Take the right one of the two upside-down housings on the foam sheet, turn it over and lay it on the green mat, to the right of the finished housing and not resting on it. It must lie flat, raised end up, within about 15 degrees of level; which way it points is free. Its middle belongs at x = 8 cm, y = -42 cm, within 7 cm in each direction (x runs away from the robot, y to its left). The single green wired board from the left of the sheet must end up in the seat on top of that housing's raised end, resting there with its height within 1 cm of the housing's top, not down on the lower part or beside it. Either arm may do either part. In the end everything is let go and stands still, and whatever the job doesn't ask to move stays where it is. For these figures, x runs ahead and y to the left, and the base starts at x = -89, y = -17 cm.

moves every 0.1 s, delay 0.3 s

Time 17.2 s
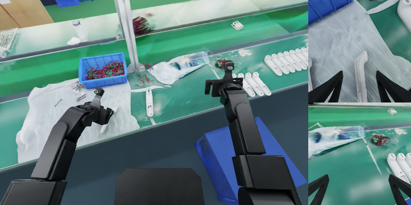C560 R571625353508550586599487498099e577605235 L444641322521581554593500464056e415600220

L498500496
L499499496
L498500497
L499500498
hold
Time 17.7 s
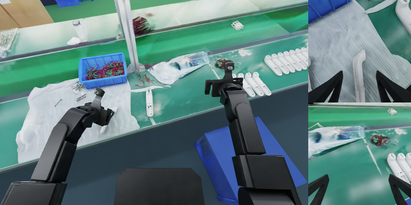C560 R571625353508550586599487498099e577605235 L444641321521581554593500464056e415600219

hold
hold
hold
hold
L500502499
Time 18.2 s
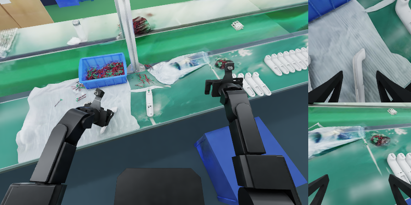C560 R571625353508550586599487498099e577605235 L444641320521581554593500464056e415600218

L501505498
L503511495
L506516492
L509519490
L511521488
L512516490
L512512492
L513508494
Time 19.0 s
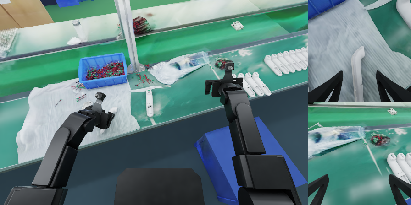C560 R571625353508550586599487498099e577605235 L444643319520580556593502464056e416600216

L514506494
L514505494
L514503495
L510498499
L505495501
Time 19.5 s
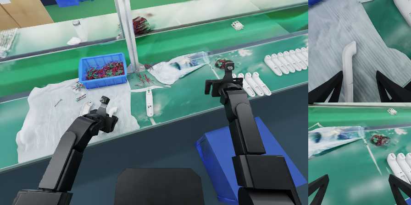C560 R571625353508550586599487498099e577605235 L448647316520581555594501465056e419601214

L499491506
L493488510501502499500
L491489511
L487489512
L490492509
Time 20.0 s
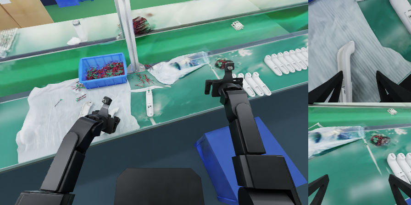C560 R571625353508550586599487498099e577605235 L451646315521582553593499464056e420601214

L494494507
L496495506
L496495506
L496495506
L496495506
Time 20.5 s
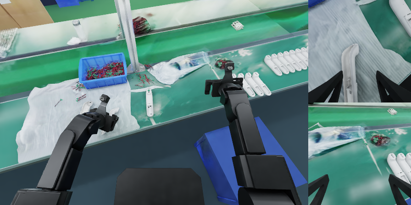C560 R571625353508550586599487498099e577605235 L449645316522582553593499464056e419601215

L496496505
L498498502
hold
hold
hold
L501503500
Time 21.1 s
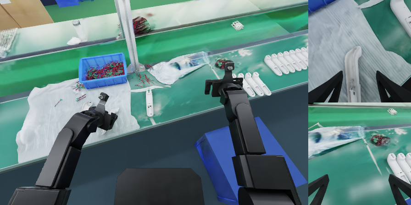C560 R571625353508550586599487498099e577605235 L448643318522581554593500463056e418601216

L503505499
L506510498
L509515497
L513517494
L514517492
L518513491497500499500
L519512491497500498500
L519509492
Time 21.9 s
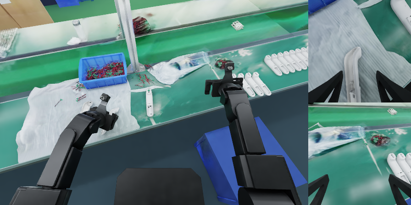C560 R571625353508550586599487498099e577605235 L449645318521581556593502463056e418601216

L518509490
L519509489
L519509488
L518505490
L518502491
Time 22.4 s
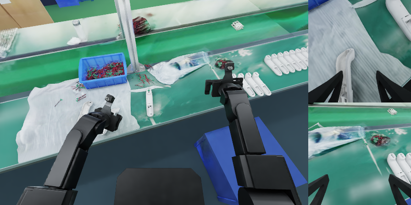C560 R571625353508550586599487498099e577605235 L453646318521581555593502463056e421602216

L512499493
L506496495
L497496500
L490497503
L488500503
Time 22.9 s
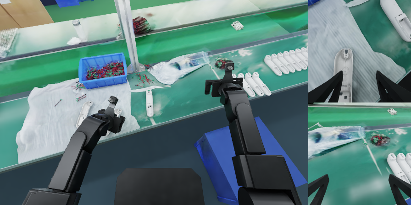C560 R571625353508550586599487498099e577605235 L456646316521581554593501463056e423603215

L486501504
L489501505
L488502504
L488504503
L489506501
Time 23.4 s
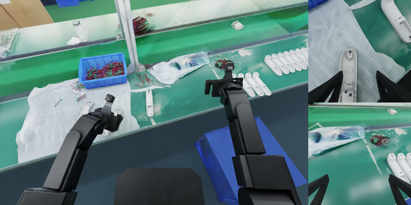C560 R571625353508550586599487498099e577605235 L454644316523581554593499462056e421602215

L491506502498500501500
L490505502
L491504502
L494505500
L496507499
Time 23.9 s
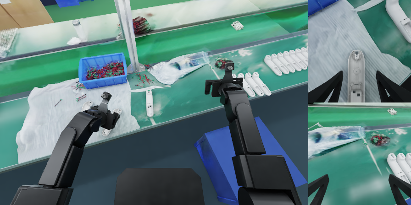C560 R571625353508550586599487498099e577605235 L450643319523581554592500461056e419601217

L497507498
L497506498
L497506499
L498506499
L498505499
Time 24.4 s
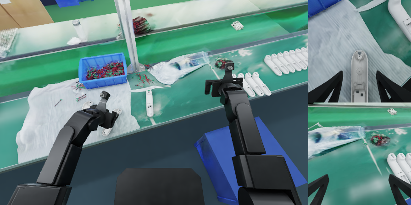C560 R571625353508550586599487498099e577605235 L449643319522581554592500461056e418601218

L499502499
hold
hold
hold
L500503500
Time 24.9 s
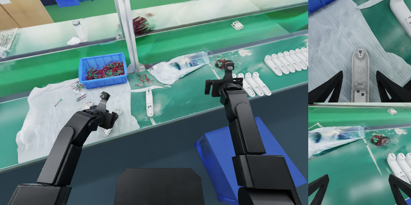C560 R571625353508550586599487498099e577605235 L448644319522582553592500462056e418601218

L501506499
L502512500
L503514500500501500500
L503512500
L505511500
L505509502
L506510501
L507509501
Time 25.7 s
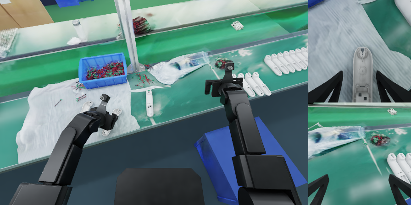C560 R571625353508550586599487498099e577605235 L447648319522581554593500462056e418601218

L507507500
L507507501
L507507501
L507506500
L508503499
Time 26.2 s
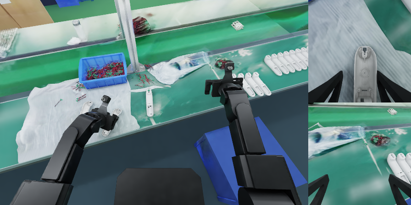C560 R571625353508550586599487498099e577605235 L447652320521582554593500462056e418601219

L508502500
L508501500
L508501500
L508501500
L508500500
L506500500
L504500500
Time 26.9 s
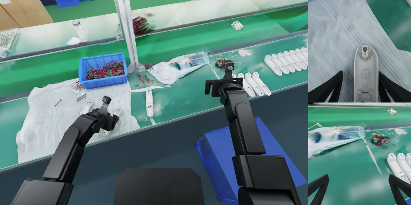C560 R571625353508550586599487498099e577605235 L447653320521582553593501462056e418601220

hold
hold
R500501500500500500460 L501500500500500500471
R500500500500500500460 L501500500500500500471
R500500500500500500473 L500500500500500500484
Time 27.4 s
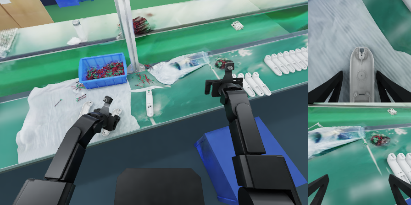C560 R571625353508550586599487498099e577605235 L448653320522582553592500462056e418601220

R500500500500500500493 L500500501500500500494
L500499501500500500494
L500500500500500500494
L500500500500500500504
hold
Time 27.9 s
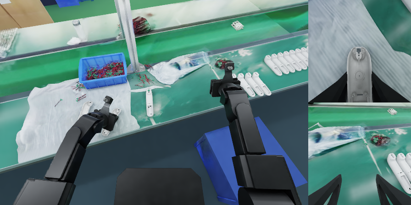C560 R571625353508550586599487498057e577605235 L449653320522582553592500462034e419601220

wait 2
R497500499499499502500 L500497500500500499500
R494500497499499504500 L500494500500500498500
R487498495499498509500 L500486500499499495500
R480496492498497513500 L500479501499499494500
R476497488496496516500 L501473505500498491500
R474497486496496518500 L505473506499498488500
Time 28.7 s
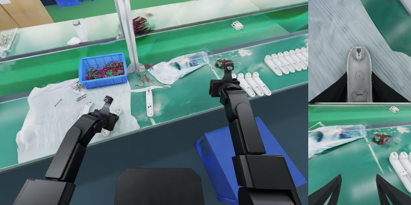C560 R570626353505552585600491500057e577606234 L450653320524582552592497461034e419601220

R474495487496497519500 L509475509499497486500
R473495487496496519500 L516476512499497483500
R473495487497496519500 L521479511497497482500
R475496487496496518500 L520481510496496482500
R474497486495496518500 L519483510496496482500
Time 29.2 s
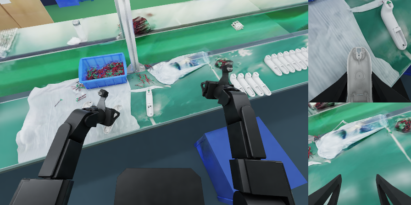C560 R556626347481558580597522507057e573607232 L454643321540578548590475465034e420602221

R474495487496497519500 L518486509496496482500
R474496487496497519500 L517488509495496482500
R473498486495496519500 L518488509494496482500
R474498486495496519500e494501493 L519489510495496481500
R474499487495496519500e496501493 L520490509495496481500
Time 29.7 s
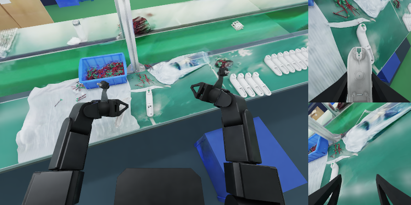C560 R544624342458554573586550511057e567608229 L465634324560566545580448470034e426604225

R474502485494495517500 L519494508494496482500
R471504485494495518500 L520493508494496481500
R468504484493495519500 L520494509494497481500
R469505484493495519500e496501494 L520494510495497481500
R471504485493495519500e501500495 L520495510494496481500
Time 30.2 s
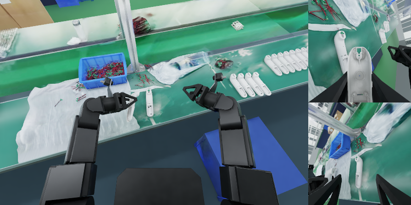C560 R532621336437542565563577512057e563608226 L476627328577547544559422480034e435607228

R471507483493493516500 L521496508493496481500
R474506484493495517500 L522495508494497481500e512501506
R470505485493495519500 L521495509494497481500e509500507
R468504486493495518500e496500498 L519498506494499485500
R471505488493496516500e503500500 L518498506495498486500
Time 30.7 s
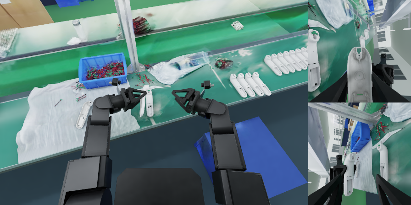C560 R518619329420523556533594509057e560609224 L488622332587522545530405490034e446608232

R484508489496496506500 L511500503497498492500
R488509493497498503500 L504501503498498495500e493500503
R486505495498498504500 L499501503498498496500e487499503
R486505496497498504500e509500504 L500506498
R485503499498499503500e511500506 L493507500
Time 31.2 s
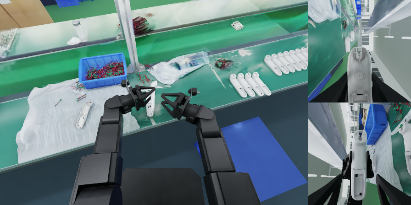C560 R505619324413503549505600502057e557609224 L498618335588501548502400497034e452608235

R487505498 L491505501
R492505501 L491505501e483499502
R493501501 L491505501e481499502
R493501501e510500507 L491507499
R490502501e511499509 L494504501
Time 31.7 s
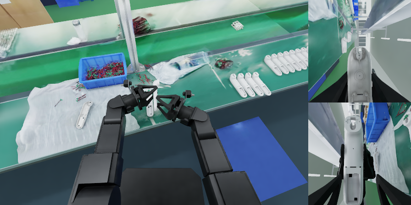C560 R499620323412501548501600500057e558609224 L500618335588498547499400499034e451608235

R491503500 L497502501
R497504502 L498501501
R496502501 L498500501e488499502
R495502501e508499507 Le487499502
R495501501e508499507 L499502498
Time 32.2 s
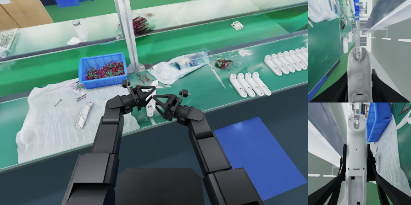C560 R496620323412500548501600501057e560609226 L499619336588500547500400499034e448608236

R498503500
R501503501 L502499500
R500503501 L502499500
R500502501 L502499500
R500502501
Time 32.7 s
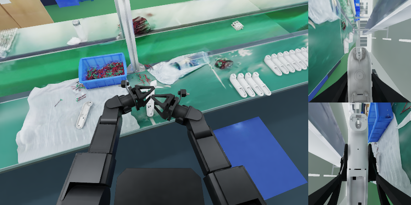C560 R494619324412500547500600501057e562608228 L497619336588500548501400499034e444608236

hold
hold
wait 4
R500498500500500500470
R500496500500500500470
R500496500501500500482
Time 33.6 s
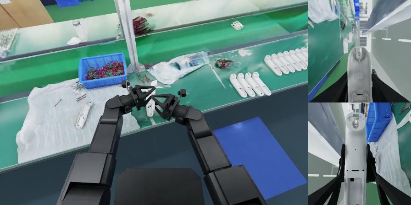C560 R494620324412501547501600500057e562608228 L498619336588500548500400499034e444608236

R501498499500500500493
R501499499500500500493
R501499499500500500493
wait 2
B506501497
B510502494
B515503492
B518505491
B519505491
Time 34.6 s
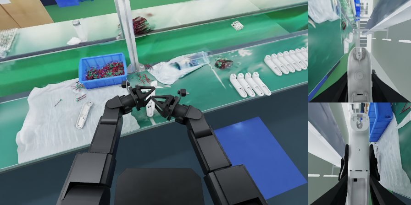C560 R494619324412501547501600500034e562608229 L498620336588500548500400500034e444608237

B519505491
B519505491
B519505491
B519505491
B519505491
